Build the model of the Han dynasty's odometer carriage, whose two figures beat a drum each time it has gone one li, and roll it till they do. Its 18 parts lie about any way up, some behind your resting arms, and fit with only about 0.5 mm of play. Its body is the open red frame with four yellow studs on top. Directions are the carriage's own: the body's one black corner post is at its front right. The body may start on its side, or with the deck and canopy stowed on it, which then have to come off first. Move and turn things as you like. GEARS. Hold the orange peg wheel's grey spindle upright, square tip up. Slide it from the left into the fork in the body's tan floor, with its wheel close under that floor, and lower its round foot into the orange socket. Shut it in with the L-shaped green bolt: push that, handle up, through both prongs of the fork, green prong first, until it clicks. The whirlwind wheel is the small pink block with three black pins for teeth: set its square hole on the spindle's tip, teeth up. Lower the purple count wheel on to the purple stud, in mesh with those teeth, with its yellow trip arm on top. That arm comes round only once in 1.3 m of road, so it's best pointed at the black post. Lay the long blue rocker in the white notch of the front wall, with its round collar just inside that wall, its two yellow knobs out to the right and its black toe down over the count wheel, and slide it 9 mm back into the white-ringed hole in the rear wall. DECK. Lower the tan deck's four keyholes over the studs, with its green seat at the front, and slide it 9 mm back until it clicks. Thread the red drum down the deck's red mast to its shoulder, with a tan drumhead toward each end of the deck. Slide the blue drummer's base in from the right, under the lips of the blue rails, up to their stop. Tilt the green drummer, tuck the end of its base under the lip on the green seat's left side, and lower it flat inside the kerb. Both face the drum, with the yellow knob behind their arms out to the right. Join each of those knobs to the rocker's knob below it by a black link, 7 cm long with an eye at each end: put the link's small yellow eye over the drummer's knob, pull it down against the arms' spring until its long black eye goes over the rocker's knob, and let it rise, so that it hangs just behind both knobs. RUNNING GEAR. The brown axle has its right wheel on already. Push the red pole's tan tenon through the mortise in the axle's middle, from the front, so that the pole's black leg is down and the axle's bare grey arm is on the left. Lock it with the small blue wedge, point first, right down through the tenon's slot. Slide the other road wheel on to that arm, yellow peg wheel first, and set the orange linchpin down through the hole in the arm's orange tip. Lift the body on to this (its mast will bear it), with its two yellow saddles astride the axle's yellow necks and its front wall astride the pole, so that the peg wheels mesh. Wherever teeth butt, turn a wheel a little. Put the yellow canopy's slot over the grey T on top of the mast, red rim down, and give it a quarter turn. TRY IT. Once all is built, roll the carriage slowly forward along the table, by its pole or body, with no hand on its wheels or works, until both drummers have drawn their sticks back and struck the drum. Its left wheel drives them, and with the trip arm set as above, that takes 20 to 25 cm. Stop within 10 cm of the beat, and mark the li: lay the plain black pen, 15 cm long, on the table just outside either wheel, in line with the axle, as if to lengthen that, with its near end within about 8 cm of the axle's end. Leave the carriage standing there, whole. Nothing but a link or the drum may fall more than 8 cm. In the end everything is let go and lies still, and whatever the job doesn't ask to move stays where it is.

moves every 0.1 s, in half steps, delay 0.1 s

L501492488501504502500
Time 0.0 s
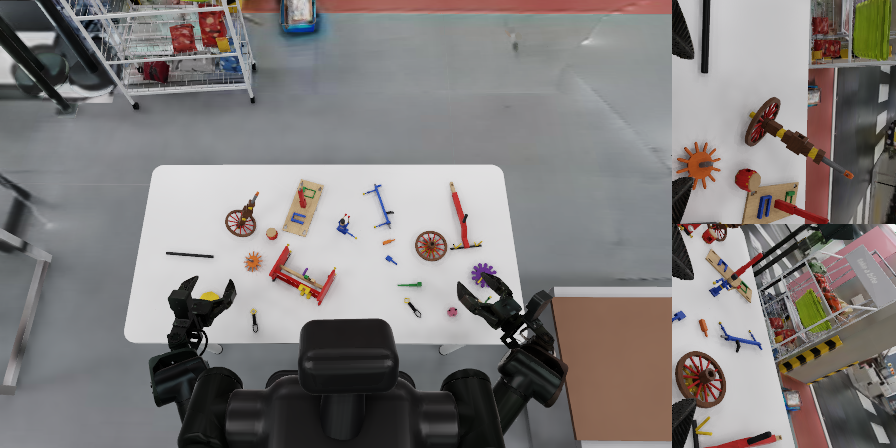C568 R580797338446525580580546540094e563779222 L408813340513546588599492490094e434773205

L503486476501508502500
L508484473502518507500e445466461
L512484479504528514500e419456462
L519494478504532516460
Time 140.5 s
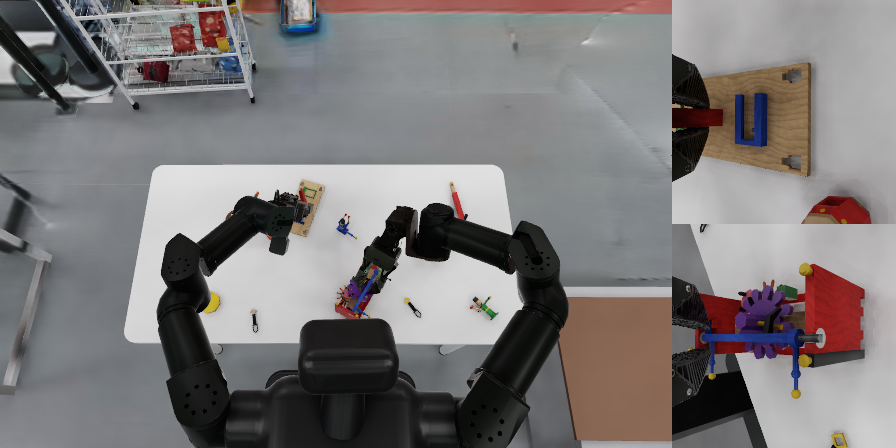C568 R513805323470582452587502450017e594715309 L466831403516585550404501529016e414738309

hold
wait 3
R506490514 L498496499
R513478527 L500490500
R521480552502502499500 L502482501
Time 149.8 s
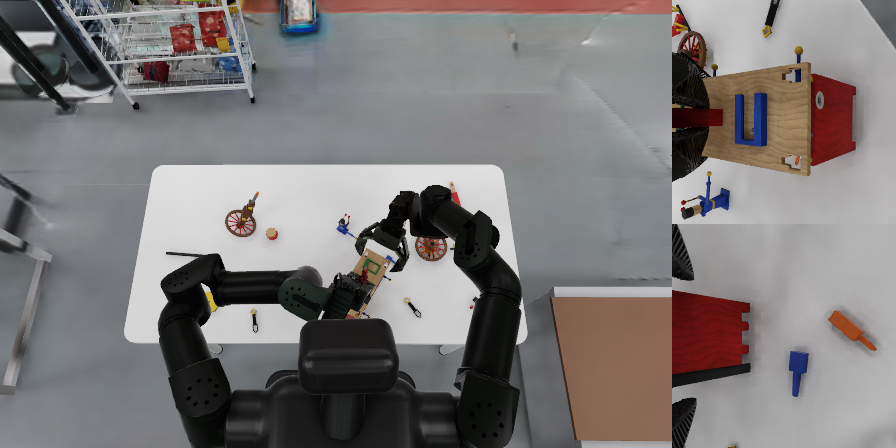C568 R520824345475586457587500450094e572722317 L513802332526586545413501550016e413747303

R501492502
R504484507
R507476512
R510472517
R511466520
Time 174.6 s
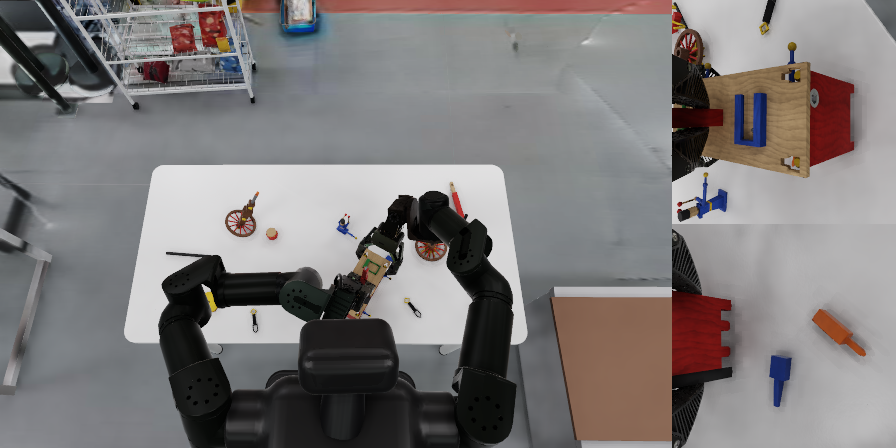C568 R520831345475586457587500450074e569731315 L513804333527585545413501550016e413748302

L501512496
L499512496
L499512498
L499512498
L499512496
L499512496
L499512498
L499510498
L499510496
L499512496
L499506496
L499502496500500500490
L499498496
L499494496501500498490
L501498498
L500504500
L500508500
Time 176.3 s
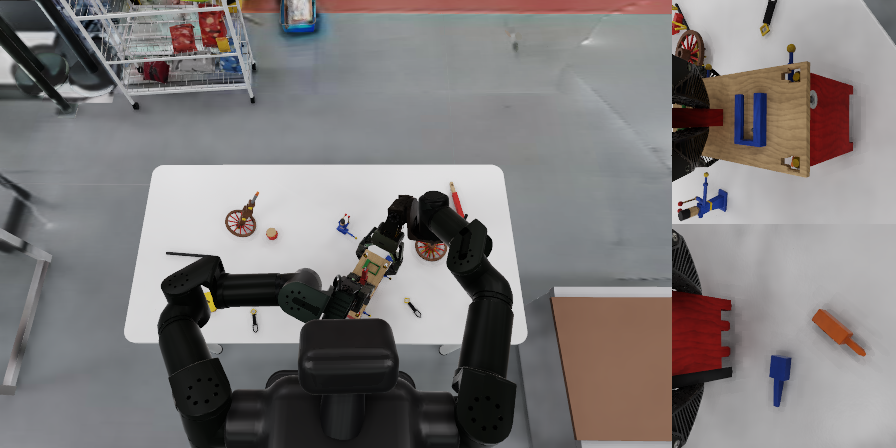C568 R520831345475586457587500450074e569731315 L513804332527585546413501550016e412748302

L500510500
L499512498
L499510498
L501508498
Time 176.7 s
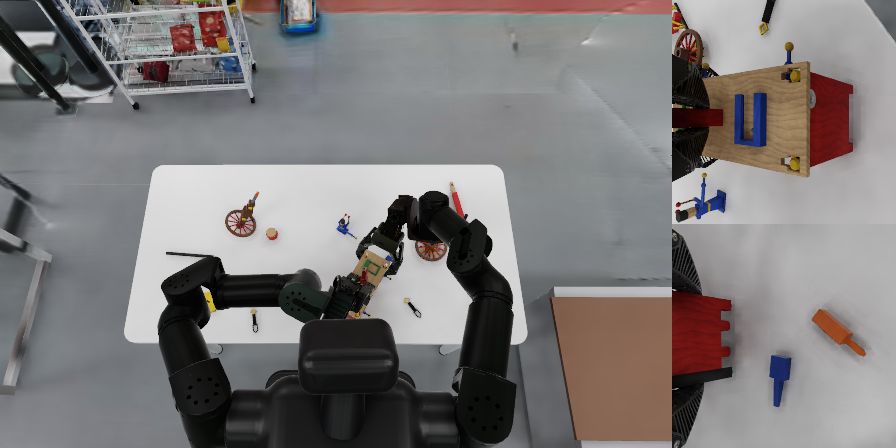C568 R520831345475586457587500450074e569731315 L513805332527585546413501550016e412748302

L501504498
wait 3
L502502499
L502504501
L501504498
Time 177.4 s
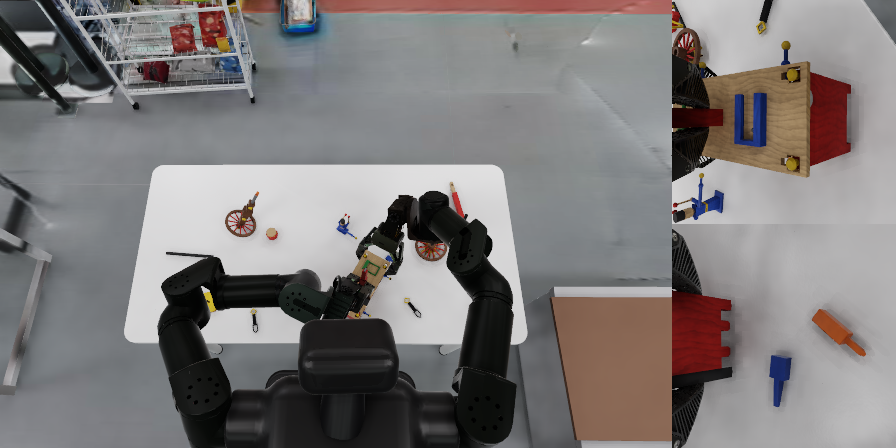C568 R520831345475586457587500450074e569731315 L513806332527585546413501550016e412749302

L497504495
L498504493
L496504493
L495504490
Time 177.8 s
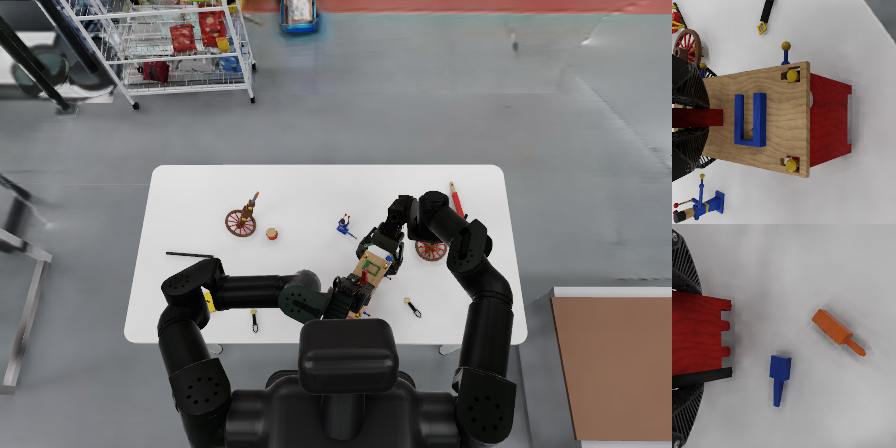C568 R520831345475586457587500450074e569731315 L513806332527584546413501549016e412749301

L495504490
L495504490
L495504488
L495504488
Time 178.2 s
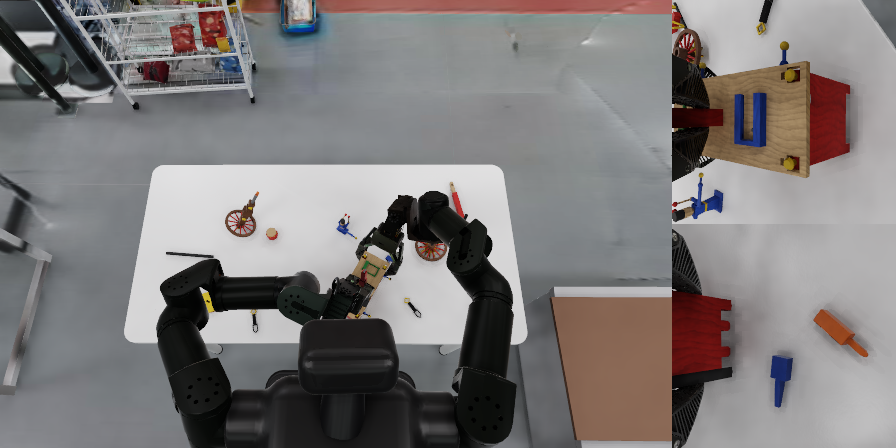C568 R520831345475586456587500451074e569731315 L512806331528584546413501549016e411749301

L495504488
R501500502 L496502493
R503500505 L499500496
R503500505
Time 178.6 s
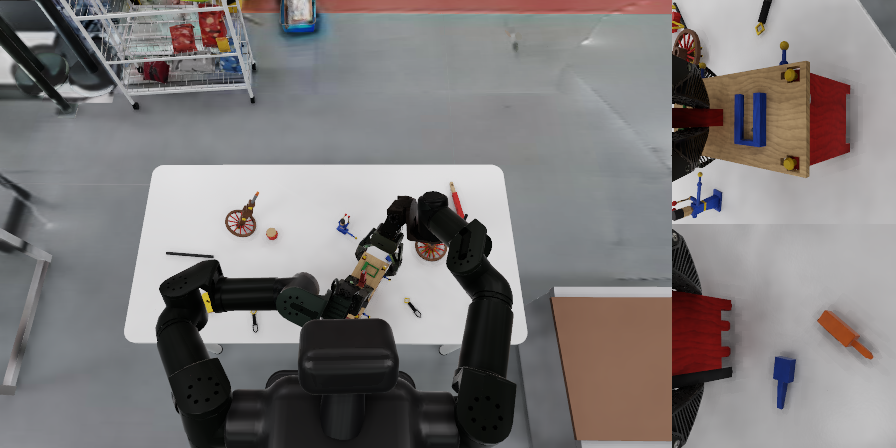C568 R519831344475586456587501451074e569731315 L512806331528584546413501549016e411749301

R503500505 L499502496
R503500505 L499502496
R503500505 L499502496
R503500505
R503500505
R503500505
R503500505
R503500505
R503500505
R503500505
R503500505
R503500505
R503500505 L501500498
R503500505 L502500501502500501490
R503500505
R503500505
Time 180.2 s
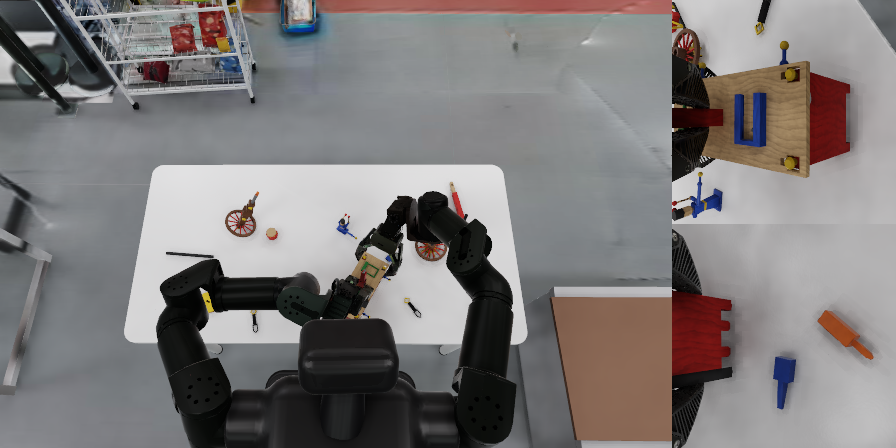C568 R519831344475586456587501451074e569731315 L512806331527584547413501549016e411749301

R503500505
R503500505
R503500505
R503500505
R503500505
R503500505
R503500505
R503500505
R503500505
R503500505
R503500505
R503500505
R503500505
R503500505 L499500498
R503500505 L500502494
R503500505 L498500493
R503500505 L496498491
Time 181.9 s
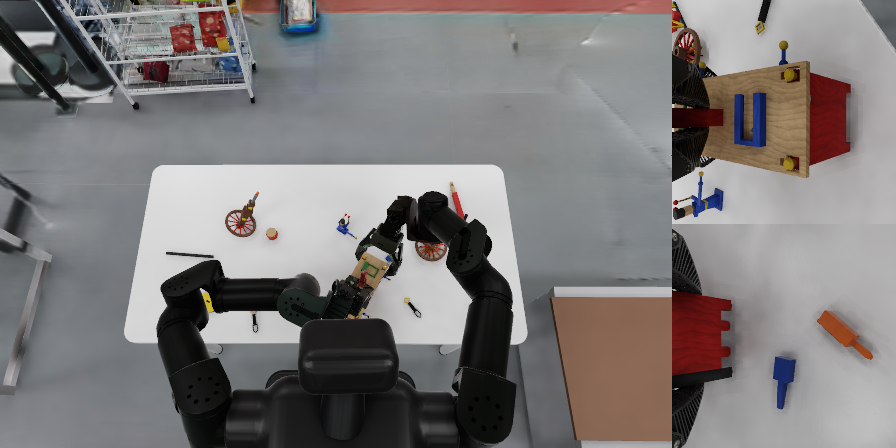C568 R519831344475586456587501451074e569731315 L512806331527584547413500549016e411749300

R503500505 L495500488
R503500505 L497502489
R505500506 L497504489
R507500506 L495506488
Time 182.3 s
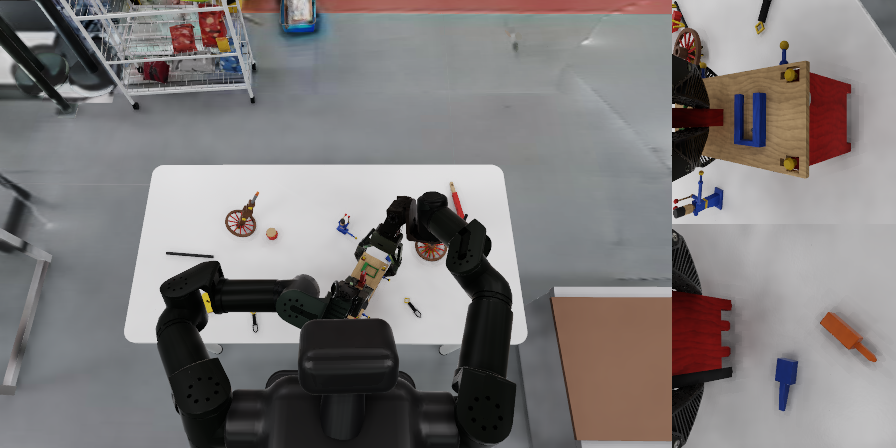C568 R519831344475586455587501451074e569731315 L512806330527584548413500549016e411750300

R506500508 L498504493
R506500508 L499502496
R506500508 L499502496
R506500508 L499502496
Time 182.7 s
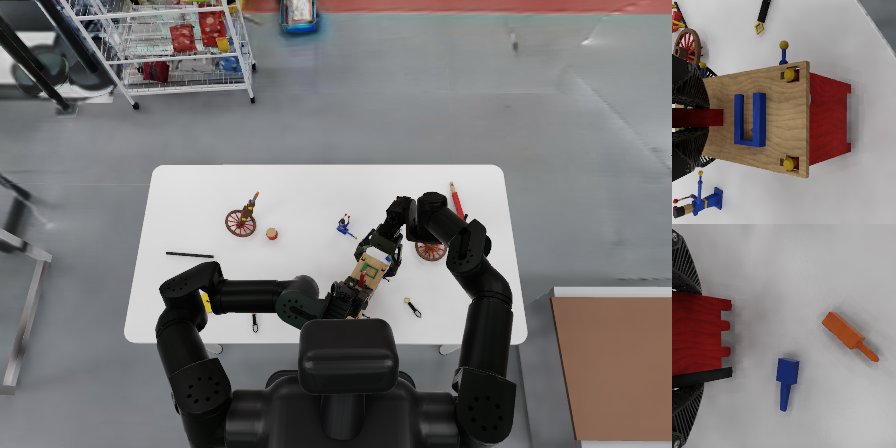C568 R519831343475586455587501451074e569731315 L512806330527584548413501549016e411750300

R506500508 L499502496
R506500508 L499502496
R506500508 L499502496
R506500508 L499502496
R506500508 L499502496
R506500508 L499502496
R506500508 L499502496
R506500508 L499502496
R506500508 L499502496
R506500508 L499502496
R506500508 L499502496
R506500508 L501502498
R506500508 L502500501500502500490
R506500508
R506500508
R506500508
